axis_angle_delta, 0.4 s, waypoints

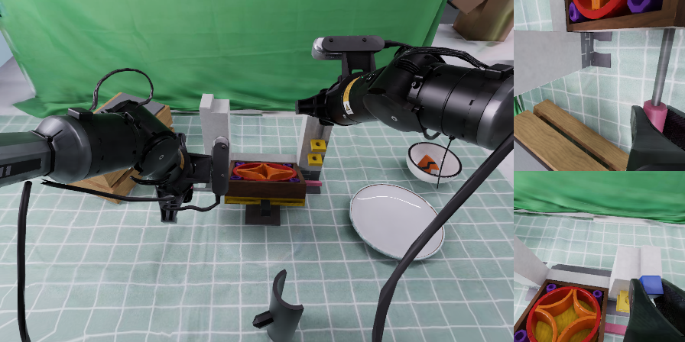R 444 -97 214, 75 10 -65, 12 -99 -1, 16. L 362 148 95, 43 -1 -90, -90 1 -43, 19. Camera 12 29 517, 69 -2 -73, 1 -100 3

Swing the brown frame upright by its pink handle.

right position: 0.0 0.0 0.0; rotation: -0.69 -0.58 -0.44 0.1; gripper: 0.0
left position: 3.1 -0.1 4.7; rotation: 0.02 -1.00 0.01 6.5; gripper: 0.0
